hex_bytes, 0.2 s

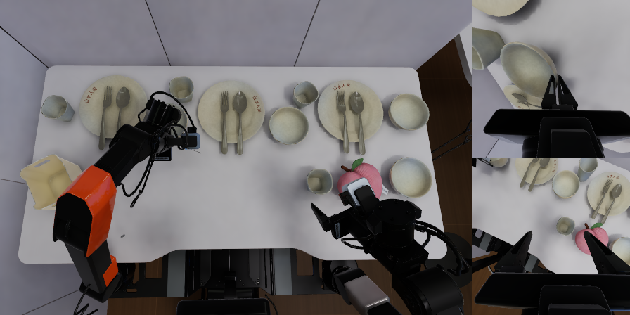R 229 639 59, -28 74 61, 91 1 42, 93. L -179 815 240, 1 95 31, 1 31 -95, 6. Camera 850, 2 97 23, 100 -2 0

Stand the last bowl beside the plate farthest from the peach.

8008008008008008000008027FF7FA8127FC801B7A
